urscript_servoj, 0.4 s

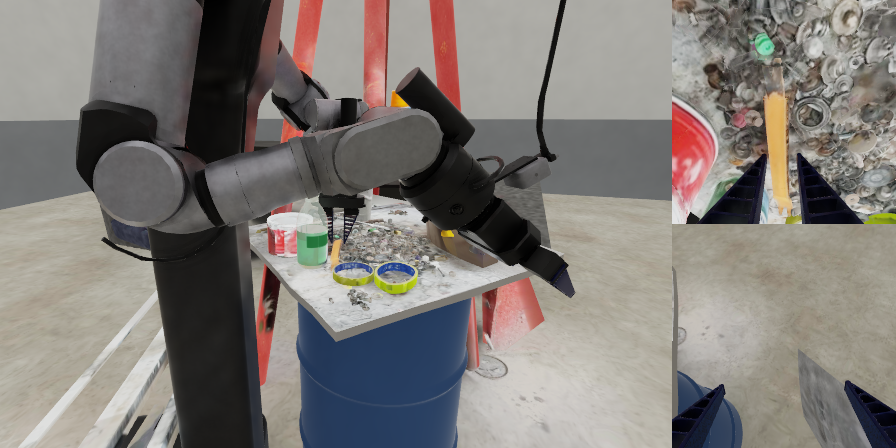R joints 1 -10 0 -119 -12 57 -94, 441 -232 104, 79 10 -60, 14 -99 2, 103. L joints -35 51 -62 -127 45 87 -68, 198 139 33, -1 0 -100, 99 -17 -1, 28. Camera 129 -661 314, 8 95 -29, 100 -8 0
servoj([0.0125, -0.1668, 0.0065, -2.0787, -0.2165, 1.0000, -1.6457]) # right
rq_move(0) # right
servoj([-0.6089, 0.8829, -1.0735, -2.2125, 0.7941, 1.5114, -1.1799]) # left
rq_move(186) # left

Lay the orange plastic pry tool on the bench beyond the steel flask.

servoj([-0.5915, 0.8730, -1.0910, -2.1812, 0.7691, 1.4844, -1.1701]) # left
rq_move(184) # left
